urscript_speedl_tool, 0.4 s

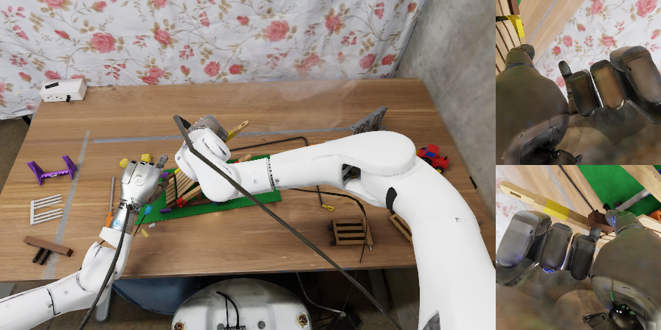R -97 739 535, 35 93 13, 17 8 -98, 9, tips -38 -156 235, -38 -173 236, -19 -147 138, 2 -149 134, 22 -157 126. L -237 783 520, -4 66 75, -3 -75 66, 39, tips -75 144 227, -74 193 227, -35 155 127, -17 158 124, 2 165 116. Camera 896, 0 83 56, 100 0 0

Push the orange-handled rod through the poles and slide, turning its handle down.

speedl(in_tool([-0.007, 0.005, 0.003, 0.02, 0.00, 0.03]), a=5) # right
rq_move(255) # right
set_thumb([0.000, 0.000, 0.000]) # right
set_index([0.000, 0.000, 0.000]) # right
set_middle([0.000, 0.000, 0.000]) # right
set_ring([0.000, 0.000, 0.000]) # right
set_little([0.000, 0.000, 0.000]) # right
speedl(in_tool([0.000, 0.000, 0.000, 0.00, 0.00, 0.00]), a=5) # left
rq_move(143) # left
set_thumb([0.000, 0.000, 0.000]) # left
set_index([0.000, 0.000, 0.000]) # left
set_middle([0.000, 0.000, 0.000]) # left
set_ring([0.000, 0.000, 0.000]) # left
set_little([0.000, 0.000, 0.000]) # left
